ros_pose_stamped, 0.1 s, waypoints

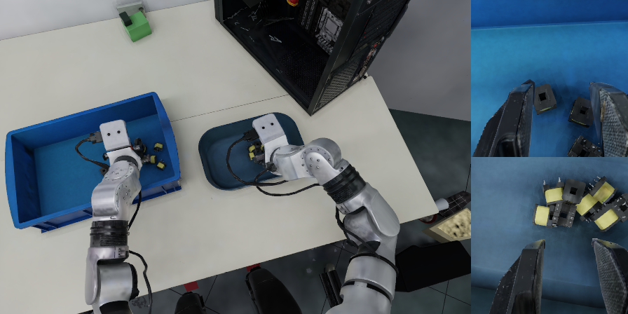R 371 -148 63, 48 10 -87, 19 -98 -1, 27. L 480 153 62, 78 0 -63, 1 -100 1, 33. Camera 118 -9 761, 35 -9 -93, -25 -97 0
right_pose: {position: {x: 0.3714, y: -0.1475, z: 0.0635}, orientation: {x: -0.963, y: -0.090, z: -0.253, w: 0.030}}
right_gripper: {position: 0.0270}
left_pose: {position: {x: 0.4800, y: 0.1533, z: 0.0616}, orientation: {x: 0.903, y: 0.006, z: 0.429, w: 0.001}}
left_gripper: {position: 0.0328}

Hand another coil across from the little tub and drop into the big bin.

right_pose: {position: {x: 0.3690, y: -0.1490, z: 0.0635}, orientation: {x: -0.963, y: -0.095, z: -0.250, w: 0.026}}
right_gripper: {position: 0.0278}
left_pose: {position: {x: 0.4811, y: 0.1555, z: 0.0628}, orientation: {x: 0.902, y: 0.007, z: 0.432, w: -0.006}}
left_gripper: {position: 0.0327}
